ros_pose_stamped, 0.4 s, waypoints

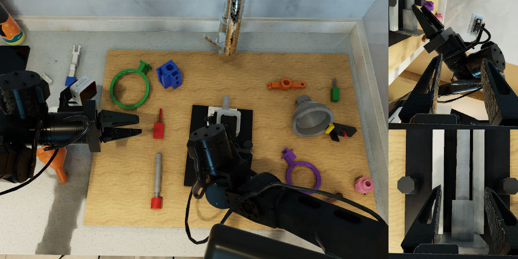R 405 57 74, 65 10 -75, 16 -99 1, 42. L 358 221 190, 37 -91 -19, 22 -12 97, 36. Camera 194 62 706, 34 10 -93, 27 -96 0
right_pose: {position: {x: 0.4046, y: 0.0575, z: 0.0738}, orientation: {x: -0.933, y: -0.075, z: -0.351, w: 0.024}}
right_gripper: {position: 0.0415}
left_pose: {position: {x: 0.3579, y: 0.2209, z: 0.1898}, orientation: {x: 0.744, y: 0.206, z: 0.071, w: 0.632}}
left_gripper: {position: 0.0365}

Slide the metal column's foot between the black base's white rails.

right_pose: {position: {x: 0.4066, y: 0.0574, z: 0.0747}, orientation: {x: -0.933, y: -0.073, z: -0.351, w: 0.024}}
right_gripper: {position: 0.0420}
left_pose: {position: {x: 0.3581, y: 0.2058, z: 0.1857}, orientation: {x: 0.746, y: 0.173, z: 0.077, w: 0.638}}
left_gripper: {position: 0.0372}
